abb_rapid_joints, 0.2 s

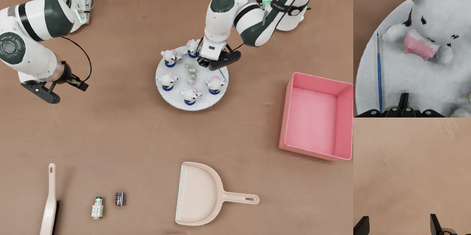R joints 34 1 -16 -125 7 112 48, 432 -356 219, -26 0 -97, -52 -85 14, 77. L joints -8 12 -43 -141 20 149 -91, 302 151 90, 2 0 -100, 42 -91 1, 0. Camera 871 32 1047, -34 -2 -94, 0 100 -2
T_ROB_R: MoveAbsJ [34.3,1.4,-15.7,-125.5,6.9,112.1,47.5], vmax, fine, tool0;
T_ROB_R: g_MoveTo 77.5;
T_ROB_L: MoveAbsJ [-7.7,12.4,-42.8,-141.0,19.8,148.9,-90.8], vmax, fine, tool0;
T_ROB_L: g_MoveTo 0.5;

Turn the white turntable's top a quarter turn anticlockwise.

T_ROB_R: g_MoveTo 78.1;
T_ROB_L: MoveAbsJ [-8.8,15.3,-41.7,-139.3,20.9,148.7,-91.8], vmax, fine, tool0;
T_ROB_L: g_MoveTo 0.0;
